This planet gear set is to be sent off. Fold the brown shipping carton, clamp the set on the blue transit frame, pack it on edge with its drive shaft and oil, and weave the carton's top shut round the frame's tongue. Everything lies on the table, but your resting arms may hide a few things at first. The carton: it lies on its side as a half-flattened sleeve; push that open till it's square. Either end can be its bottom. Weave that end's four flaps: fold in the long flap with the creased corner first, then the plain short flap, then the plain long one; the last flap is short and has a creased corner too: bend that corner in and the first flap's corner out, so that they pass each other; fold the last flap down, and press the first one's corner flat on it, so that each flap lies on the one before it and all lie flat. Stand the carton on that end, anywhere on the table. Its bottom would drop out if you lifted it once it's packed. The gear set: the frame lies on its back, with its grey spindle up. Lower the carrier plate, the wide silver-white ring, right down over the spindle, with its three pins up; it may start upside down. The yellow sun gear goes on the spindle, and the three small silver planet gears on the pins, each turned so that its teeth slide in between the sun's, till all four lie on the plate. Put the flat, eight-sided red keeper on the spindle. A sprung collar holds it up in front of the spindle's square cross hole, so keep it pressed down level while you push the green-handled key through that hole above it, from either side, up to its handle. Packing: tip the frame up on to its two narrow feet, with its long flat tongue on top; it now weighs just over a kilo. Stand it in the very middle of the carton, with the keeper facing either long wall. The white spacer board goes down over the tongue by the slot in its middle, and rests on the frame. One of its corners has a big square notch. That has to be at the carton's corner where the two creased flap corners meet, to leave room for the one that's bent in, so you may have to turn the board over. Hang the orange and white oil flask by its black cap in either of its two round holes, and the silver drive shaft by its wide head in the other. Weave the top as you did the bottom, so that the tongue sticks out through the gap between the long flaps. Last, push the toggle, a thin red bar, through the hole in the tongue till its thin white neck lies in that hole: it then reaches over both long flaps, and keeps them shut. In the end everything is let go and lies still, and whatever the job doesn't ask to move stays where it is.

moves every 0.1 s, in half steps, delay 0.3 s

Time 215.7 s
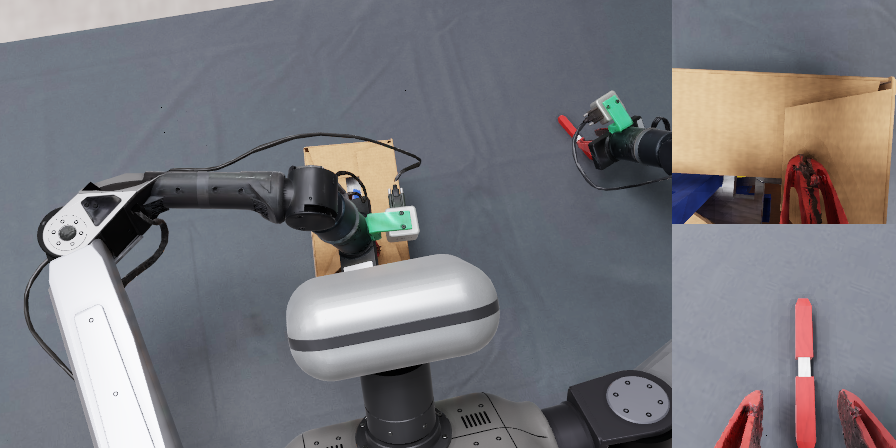C569 R612816415465577554584500554039 L510774346539592503510499401000

R490530498 L453440503
R494530497 L446452504
R494518497 L443478502
R494510497 L441496499
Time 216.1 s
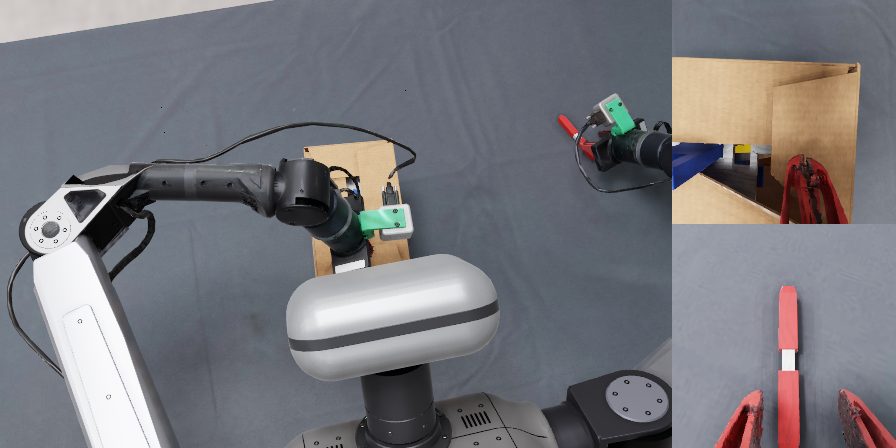C569 R614820415466577555585499553039 L504765344538593502509498400000

R496504497500502500461 L449512499
R496504497500502500461 L458524498
R494504497500500500475 L486522501
R496506497500500502489 L508518501
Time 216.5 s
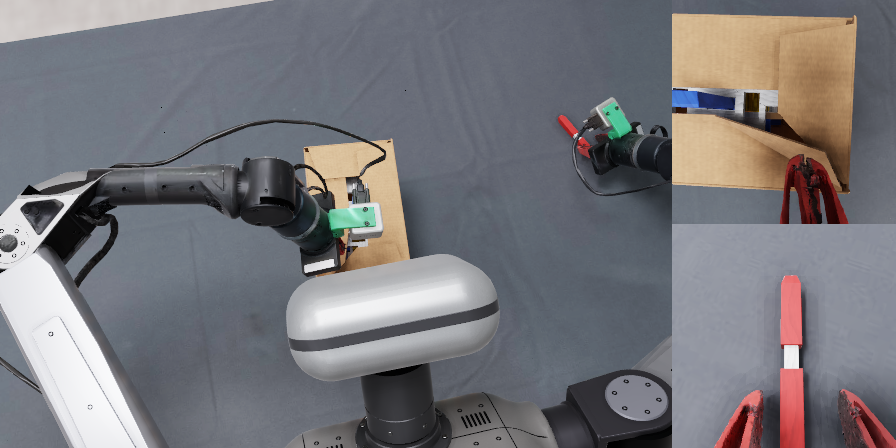C569 R614822416467577555585499552025 L494763343538592503509500400000

R499506496500500502489 L530516502
R499506496498500500489 L547518499
R501504496 L547524497
R498504498 L544530494
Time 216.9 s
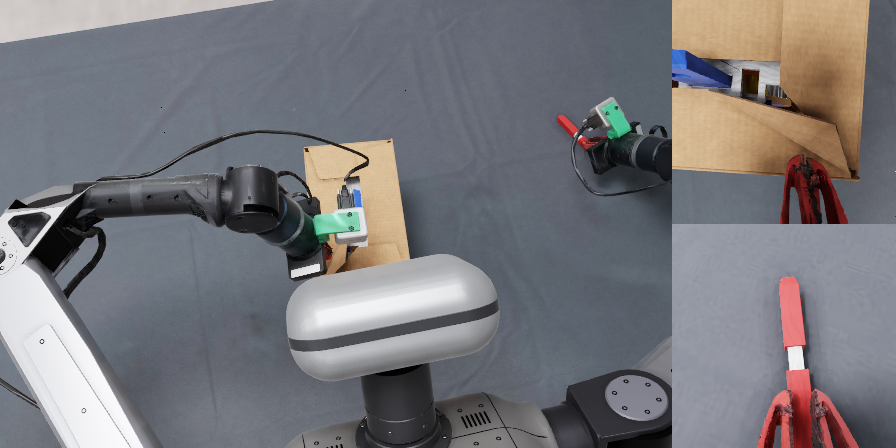C569 R613822416466576555585499553011 L493767343538592504511500401000

R498504498 L529526495
R498502498 L521522498
R498502498 L512518502
R498502498 L512520502
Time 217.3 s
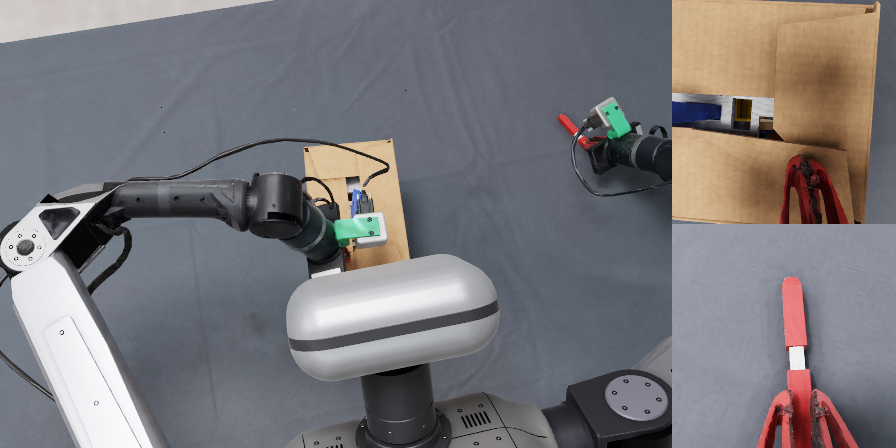C569 R613822416467576556585499552011 L500773343538592504510500401000

L508512501
L508510501
L507486497
L509460496
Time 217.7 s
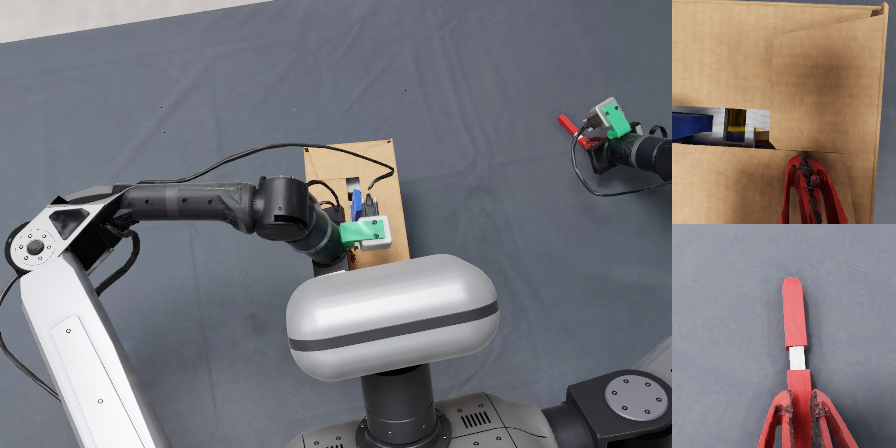C569 R613822416467576556585499552011 L501774343538592504511500401000

L509440498
L505430507
L504450509
L505474507
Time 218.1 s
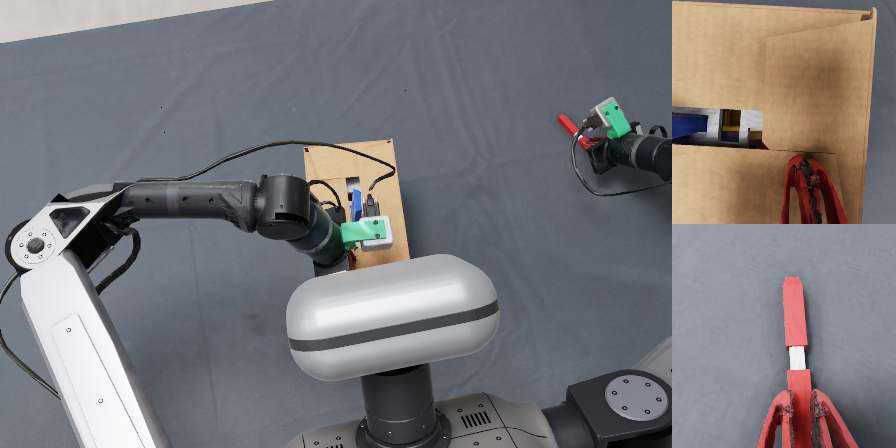C569 R613822416467576555585499552011 L501771342538592502511498401000

L506488503
L506492501
L506492499
L506494499
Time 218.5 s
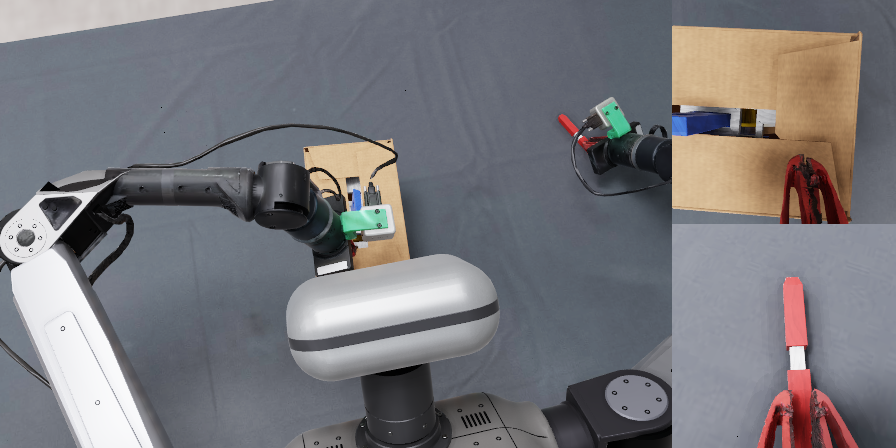C569 R613822416467576555585499552011 L501765343538593504511500401000

L504496501
L502496500
hold
hold
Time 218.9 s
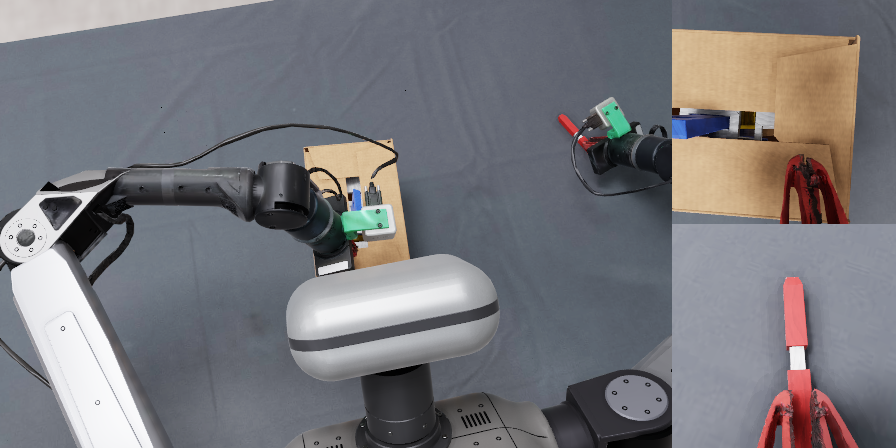C569 R613822416467576555585499552011 L501765343538592504511499401000

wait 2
R500476500 L475498503500498490540
R500452498 L450498507501496482540
R494424497504494501490 L401494520504488470540
R493400505510492502490 L369492528503484460529
